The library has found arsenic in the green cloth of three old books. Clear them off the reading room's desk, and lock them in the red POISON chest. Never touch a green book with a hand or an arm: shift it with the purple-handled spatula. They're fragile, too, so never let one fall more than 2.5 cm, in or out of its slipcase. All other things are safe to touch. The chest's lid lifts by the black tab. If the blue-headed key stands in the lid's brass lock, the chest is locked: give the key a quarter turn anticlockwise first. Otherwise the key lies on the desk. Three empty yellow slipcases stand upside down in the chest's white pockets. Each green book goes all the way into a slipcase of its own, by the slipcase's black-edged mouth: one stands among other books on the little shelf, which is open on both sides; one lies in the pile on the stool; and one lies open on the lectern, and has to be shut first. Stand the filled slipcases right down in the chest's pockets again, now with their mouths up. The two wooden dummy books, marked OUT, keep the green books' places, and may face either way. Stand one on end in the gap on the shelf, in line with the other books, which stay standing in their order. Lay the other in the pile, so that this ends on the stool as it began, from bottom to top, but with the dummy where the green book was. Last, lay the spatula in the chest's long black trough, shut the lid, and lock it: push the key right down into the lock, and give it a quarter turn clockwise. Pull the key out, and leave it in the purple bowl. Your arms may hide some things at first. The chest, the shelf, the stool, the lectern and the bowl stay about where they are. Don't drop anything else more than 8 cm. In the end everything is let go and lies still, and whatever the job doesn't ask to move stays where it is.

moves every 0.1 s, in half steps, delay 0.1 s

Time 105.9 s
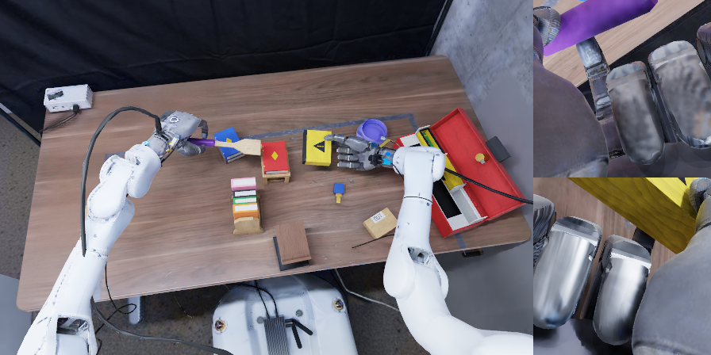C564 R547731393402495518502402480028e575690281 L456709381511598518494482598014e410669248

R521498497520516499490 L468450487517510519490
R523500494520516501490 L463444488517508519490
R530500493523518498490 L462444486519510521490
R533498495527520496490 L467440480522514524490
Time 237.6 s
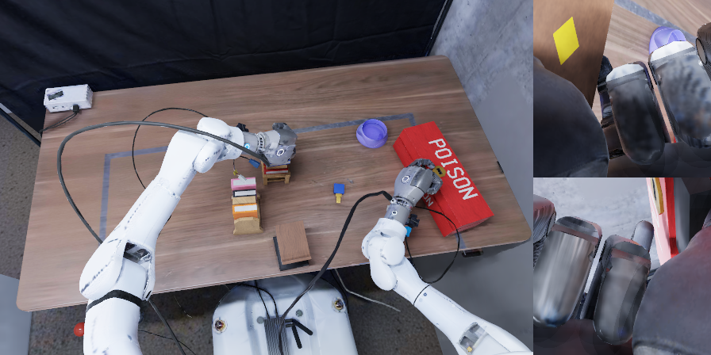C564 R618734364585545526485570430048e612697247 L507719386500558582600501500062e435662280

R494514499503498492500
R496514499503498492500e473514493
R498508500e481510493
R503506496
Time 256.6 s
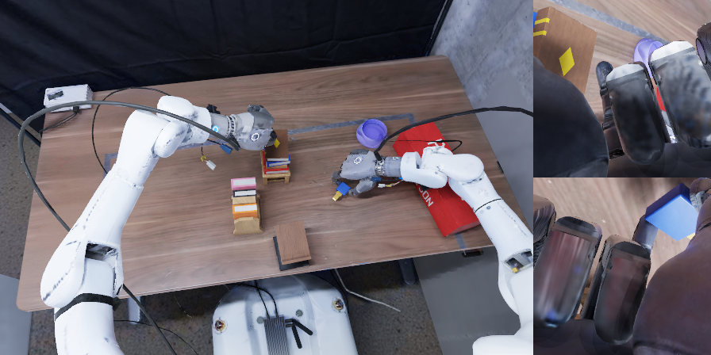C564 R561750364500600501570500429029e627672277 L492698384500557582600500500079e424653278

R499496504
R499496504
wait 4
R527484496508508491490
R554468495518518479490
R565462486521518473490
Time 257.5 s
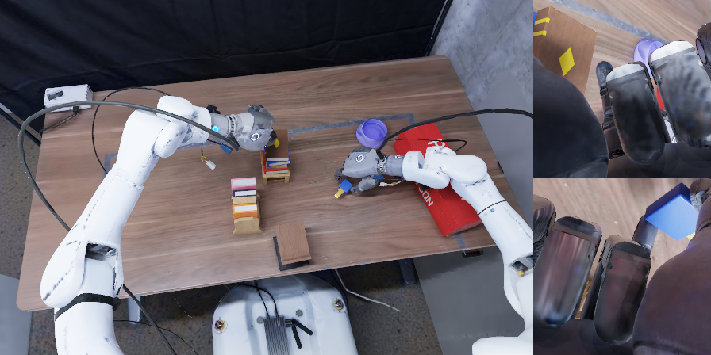C564 R567746366507599507564501423029e631670272 L492698384500557582600500500079e424653278

R554464479521516473490
R555464485519516471490
R551462484519516471490
R548462490519516471490
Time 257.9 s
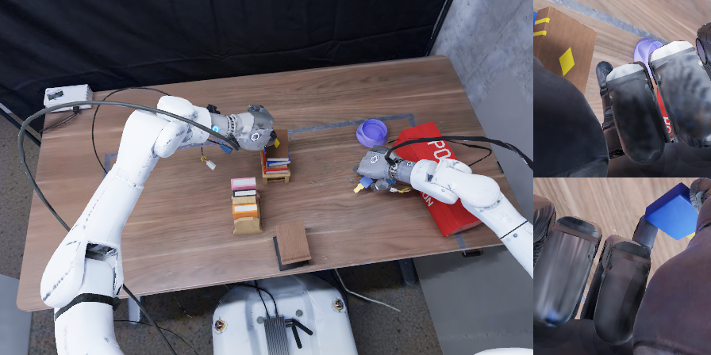C564 R578738365526595518555501417029e639666261 L492698384500557582600500500079e424653278

R546462491517514470490
R543462495515514468490
R545462499516514466490
R543462499515512468490
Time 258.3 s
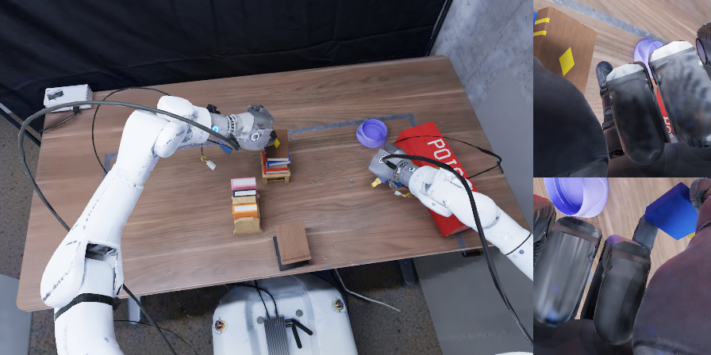C564 R590729365552582526544500410029e643663257 L492698384500557582600500500079e424653278

R543466499515510468490e496512497
R544468501514510466490e492516501
R544472501514510466490
R546470504514508466490
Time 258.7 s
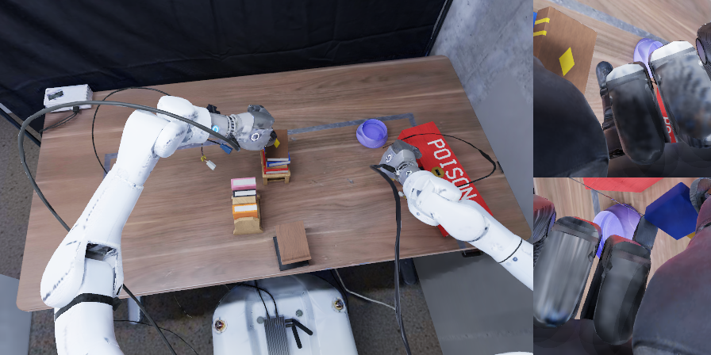C564 R600721366572563529537501407029e642664257 L492698384500557582600500500079e424653278

R548474502512508465490
R556478503512506463490
R558480503512504463490
R537494498506502479490
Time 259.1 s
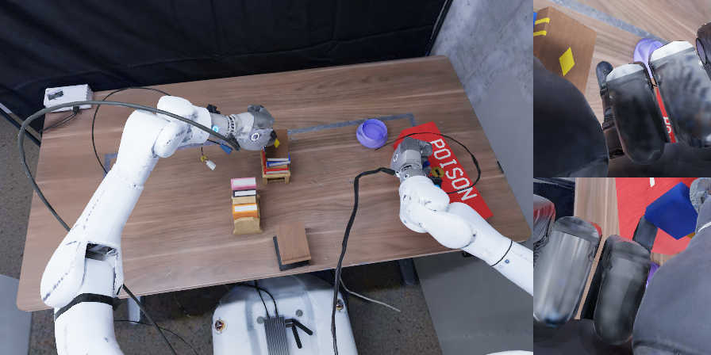C564 R610716368585543530533501406029e642664258 L492698384500557582600500500079e424653278

R533500497505502483490e498510488
R541496499508500479490e499512484
R543502495505502481490
R529504495502502486490
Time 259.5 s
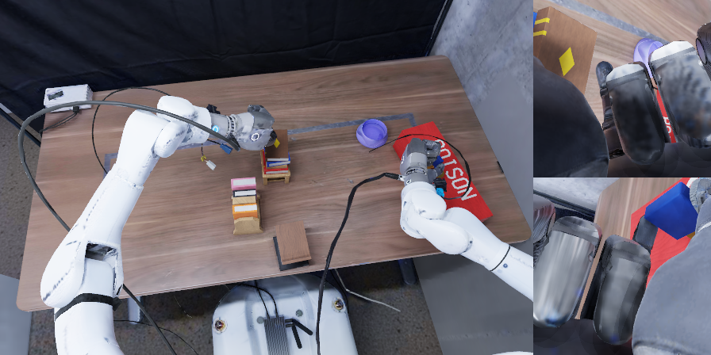C564 R618714368591528531532502405029e642665256 L492698384500557582600500500079e424653278

R523510496502500488490
R519516497502500490490
R517520495501500492490e494520485
R515516496501500494490e492522485
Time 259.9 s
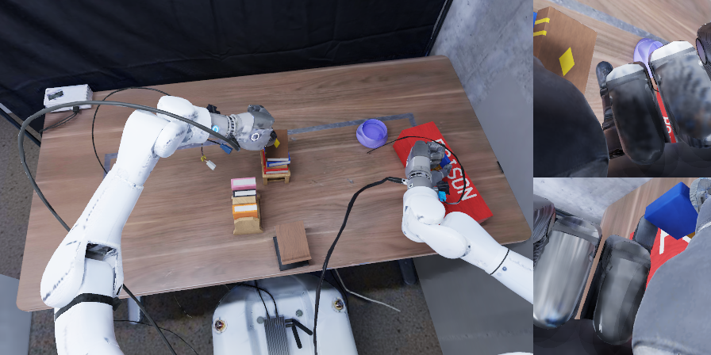C564 R622715368593520532532502405029e642666255 L492698384500557582600500500079e424653278

R515516494501502494490
R515512496501502494490
R513516496501500494490
R509512497
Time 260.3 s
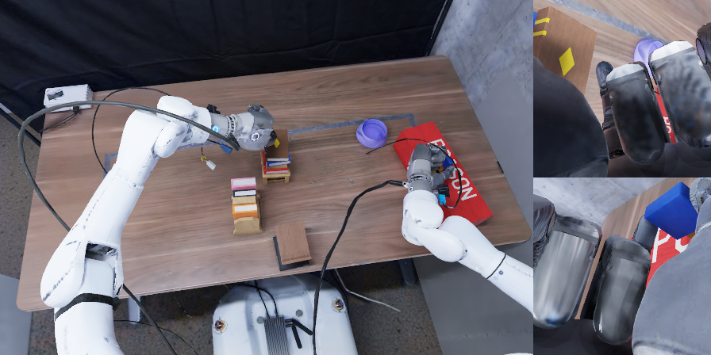C564 R625717368593516532532502405029e641668253 L492698384500557582600500500079e424653278

R505510495
R501506496
R500504498
hold
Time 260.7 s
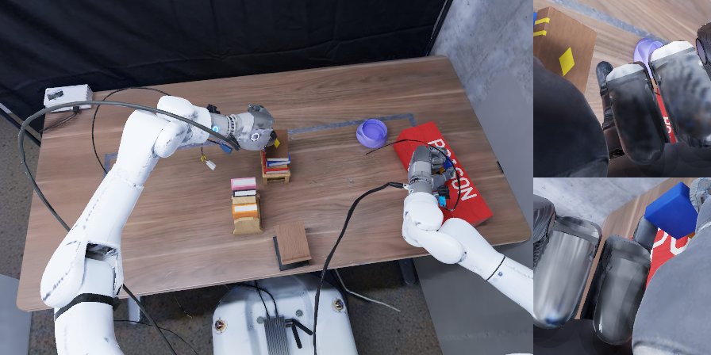C564 R626718368594515532532502405029e641668252 L492698384500557582600500500079e424653278

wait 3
R500504498
R498506498
R498512498
R500514500
R500516500
R500514500e489520492
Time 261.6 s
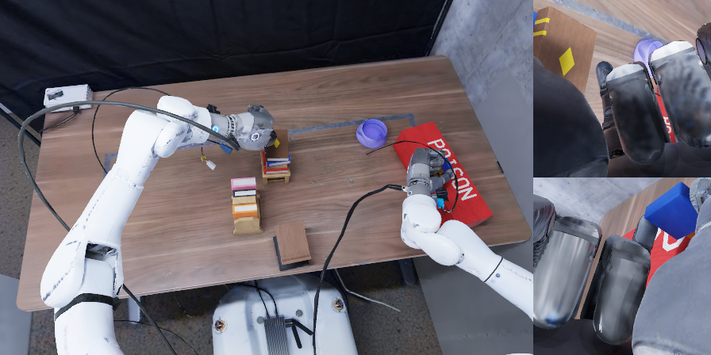C564 R626720367594515532532502405029e640670252 L492698384500557582600500500079e424653278

R500516500e487522492
R502516498
R502518498
R502518498
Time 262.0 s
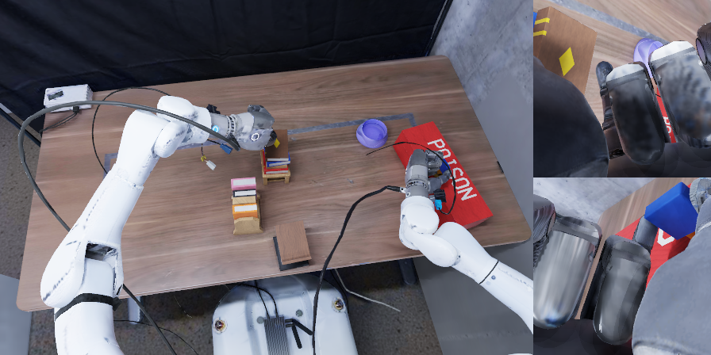C564 R625723368593515532532502405029e639673251 L492698384500557582600500500079e424653278

R500520498
R502518502500502500490
R499518506
R496518501
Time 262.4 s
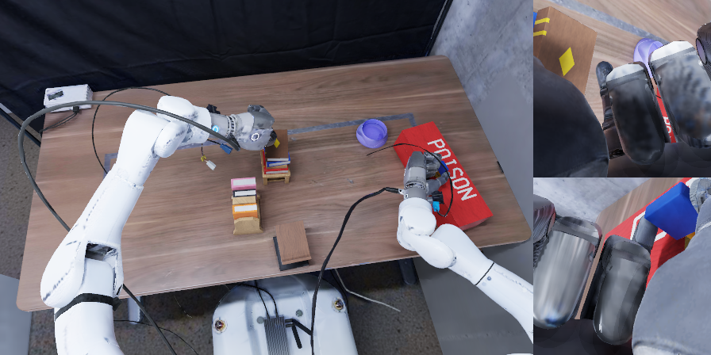C564 R626725368594514531531503405029e638674250 L492698384500557582600500500079e424653278

R500500500500500500490
R500500500
hold
hold
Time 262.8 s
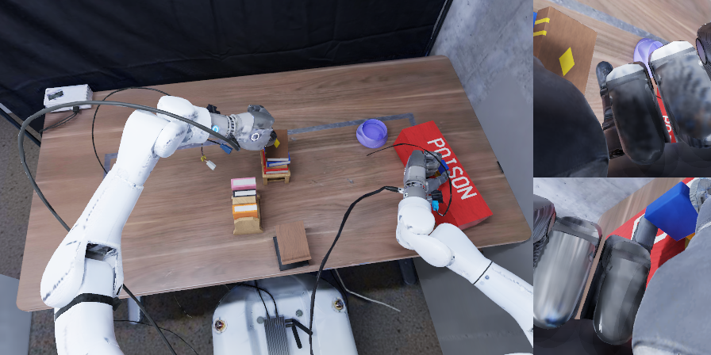C564 R626725368594514531531503405029e637675251 L492698384500557582600500500079e424653278

hold
R500502500500500500528
R500502500500500500528
R500502500500500500518
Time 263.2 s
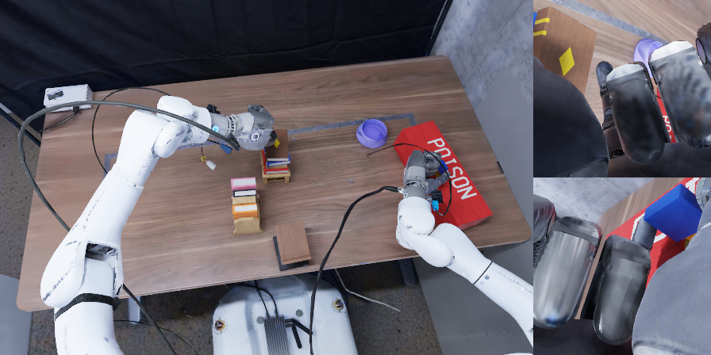C564 R626725368594514531531503405042e637675251 L492698384500557582600500500079e424653278

hold
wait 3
R496496499
R492492497
R487486496499500508500
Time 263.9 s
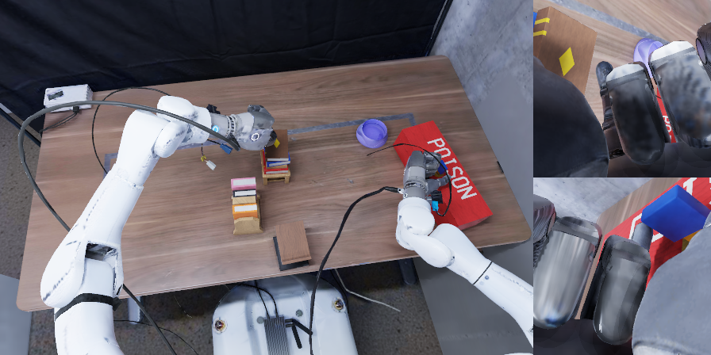C564 R625725368594514531531503405051e637675251 L492698384500557582600500500079e424653278

R485484495495500515500
R494480499492500525500
R502484502489500533500
R507480505490500535500
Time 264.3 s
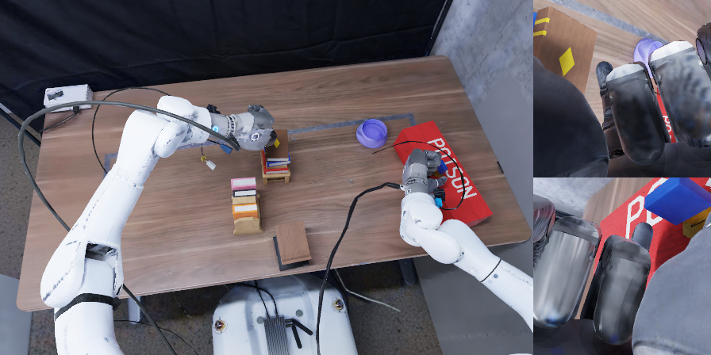C564 R623724367590533529531502405051e640670250 L492698384500557582600500500079e424653278

R509482506490500535500
R512484504490500535500
R515484505490500537500
R518484503488500537500
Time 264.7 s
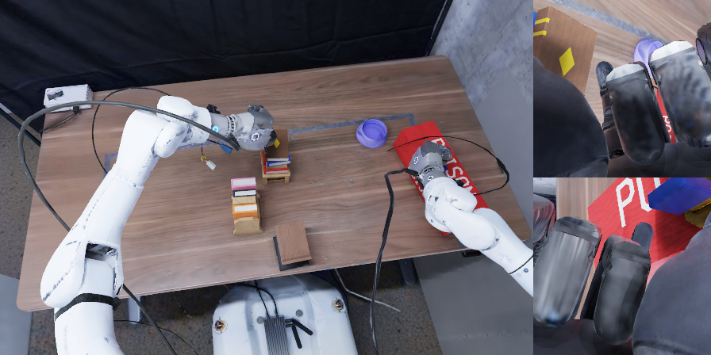C564 R622723367576559526531502405051e644664248 L492698384500557582600500500079e424653278

R519484505488502535500e508490487
R517484507490502535500e503496492
R515486507490502537500
R515486505490502537500
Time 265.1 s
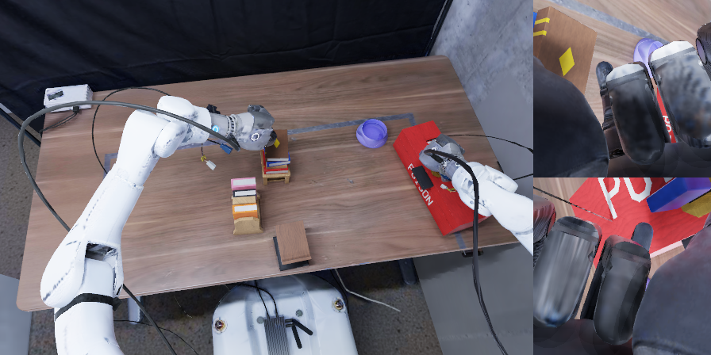C564 R623722367558579520531501405051e646661246 L492698384500557582600500500079e424653278

R517488505488502537500
R515488507488502537500
R517486509488502537500
R515488509490500537500
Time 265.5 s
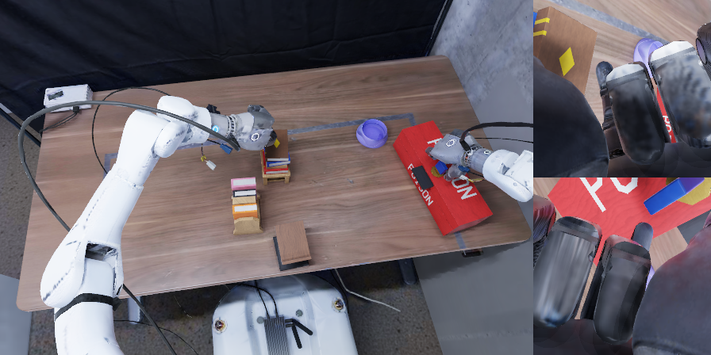C564 R624721367534593511531500405051e646659249 L492698384500557582600500500079e424653278

R517490509490500537500
R515498507488502535500
R515500507486502534500
R509512506490500523500
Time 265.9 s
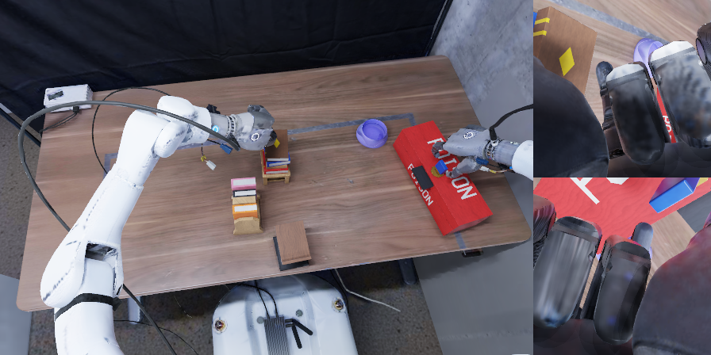C564 R625720367508600503532500405051e645657255 L492698384500557582600500500080e424653278

R511518506496502510500e486516524
R502518502e488522512
R500514502499500506500
R501508504
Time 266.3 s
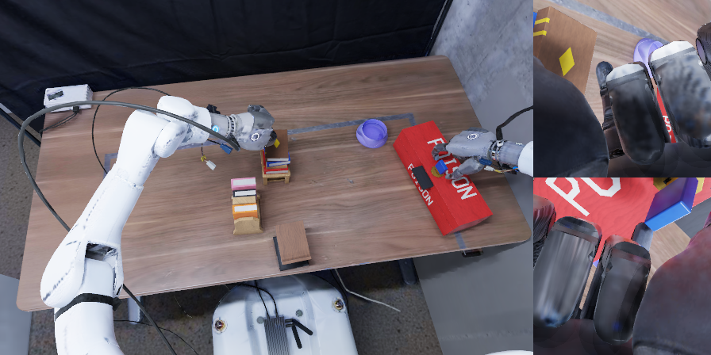C564 R626724368503600501531500405051e643659260 L492698384500557582600500500080e424653278

R501512504499500504500
R498516502499500504500
R500512500
R500506500
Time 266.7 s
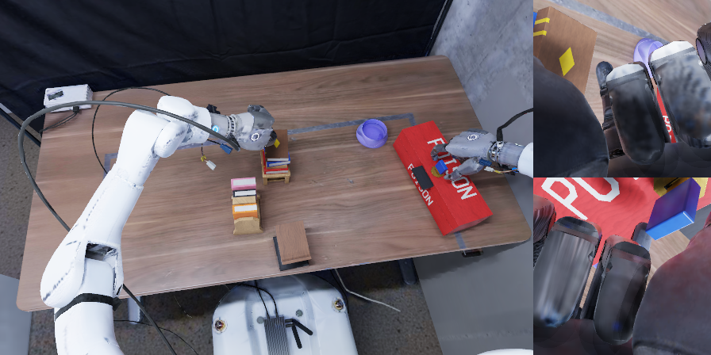C564 R627727368500600500531500405051e643660261 L492698384500557582600500500080e424653278

hold
hold
hold
R500500500500500502460
R500500500500500502460
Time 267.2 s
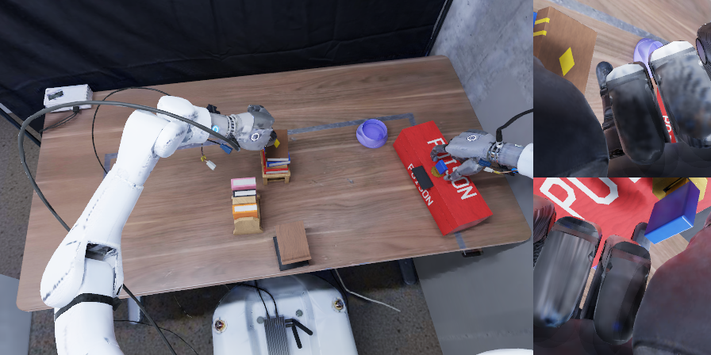C564 R627727368500600500531500405040e642660261 L492698384500557582600500500080e424653278

R500500500500500500471
R500500500500500500474
R500500500500500500474
R500498500500500500474
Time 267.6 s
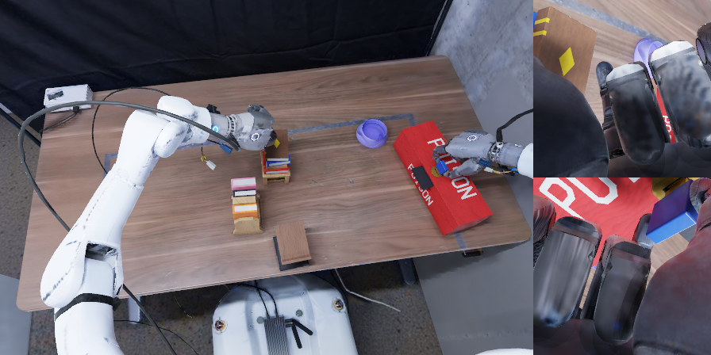C564 R626727368500600500531500405029e642660261 L492698384500557582600500500080e424653278

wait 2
R500500500497508504490
R500502500497514506490
R500502498498526510490
R498502498498534514490
R499502494497536516490
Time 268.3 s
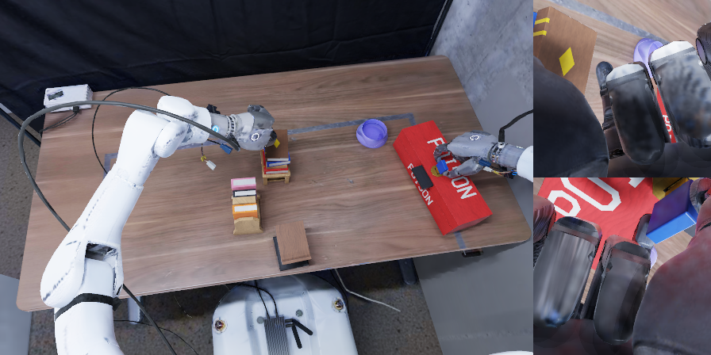C564 R627727369493600499514500401029e643663255 L492698384500557582600500500080e424653278

R497502493497536516490
R495502493497536516490
R495502493499536516490
R495502493501536516490
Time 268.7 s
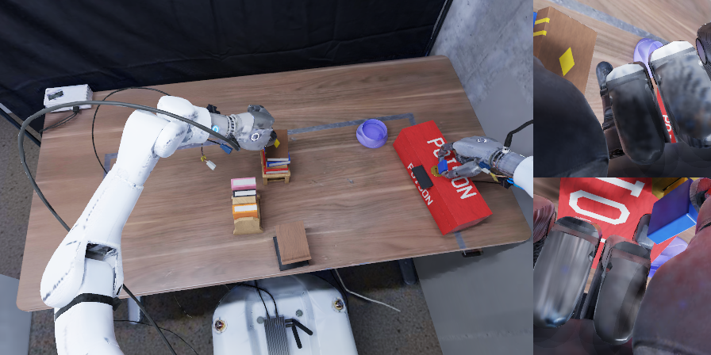C564 R627727369484599500491498400029e642669246 L492698384500557582600500500080e424653278

R495502493501538516490
R493502493502536514490
R493502493504536515490
R493502495506536515490
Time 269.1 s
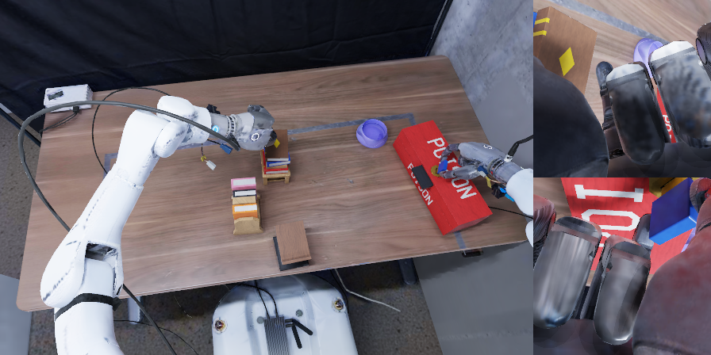C564 R627727368473596509461498408029e637678236 L492698384500557582600500500080e424653278

R493502495506536515490
R493502495506536513490e469532469
R493502495506536513490e466532472
R493502495508536513490
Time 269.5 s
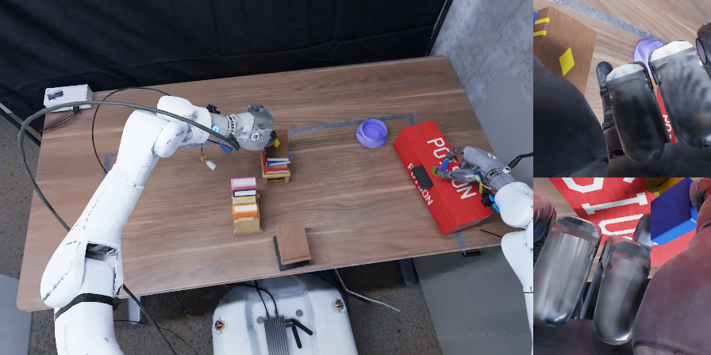C564 R627727368467592522438497421029e629686230 L492698384500557582600500500080e424653278

R491502494508536513490
R490502496508536511490
R490502498510536512490
R490504498512536512490
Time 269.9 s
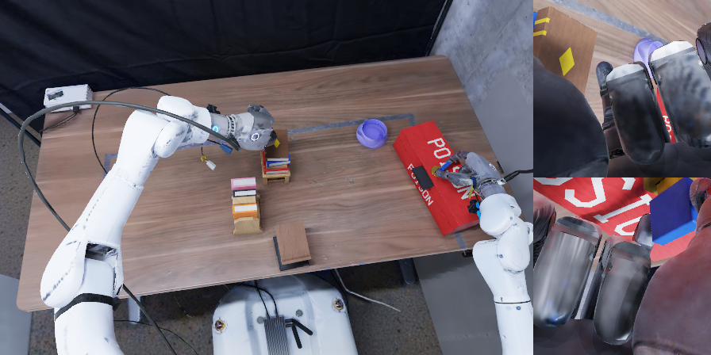C564 R626727367468587537420496440029e619693227 L492698384500557582600500500080e424653278

R490504498512536512490
R490504500513536510490
R490502500513538510490
R490502500513538508490
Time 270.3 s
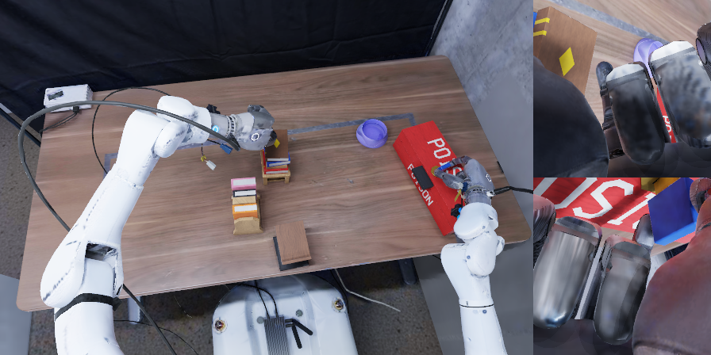C564 R626727367473582551409495460029e607699227 L492698384500557582600500500080e424653278

R490502500513536508490
R491502503507520505490
R493504503502506502490
R496502501
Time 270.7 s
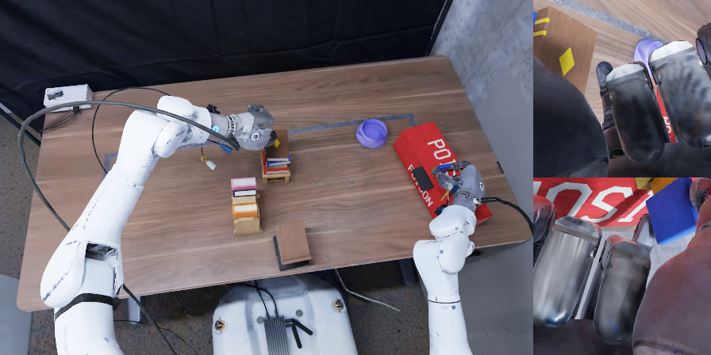C564 R626727367481577561403494478029e594703229 L492698384500557582600500500080e424653278

R496502501
R496502501
R496502501
R496502501
R496502499
R496502499
R496502499
R496502499
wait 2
R500486500498496500490
R502472502498492500490
R504456503500494498490
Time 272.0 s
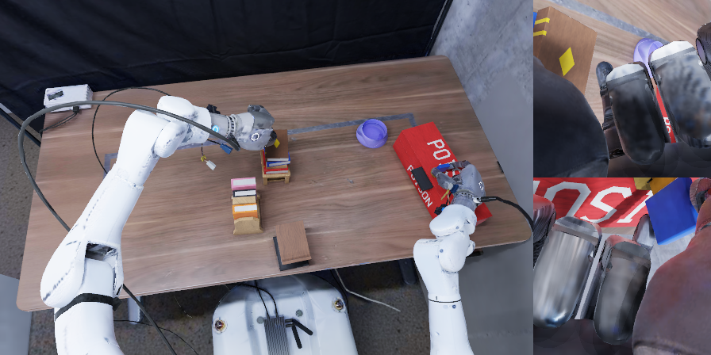C564 R625726367479578559403493476029e596703230 L492698384500557582600500500080e424653278

R506444503
R498450514497494493490
R494458523493490491490
R483470540490484486490e538486553
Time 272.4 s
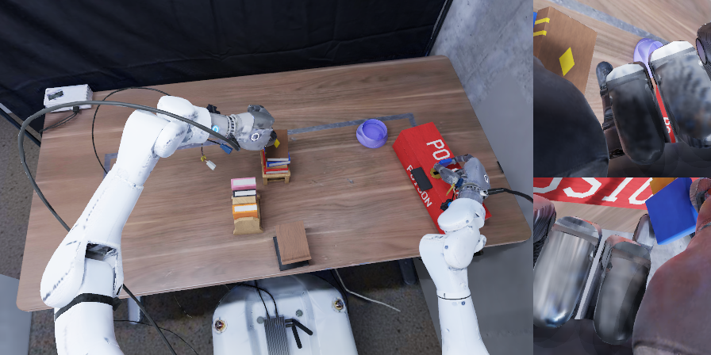C564 R623719369478581555405494471029e603701235 L492698384500557582600500500080e424653278

R473482550485478481490e538482565
R464484559481474479490
R466478561481474479490
R465474563481474479490
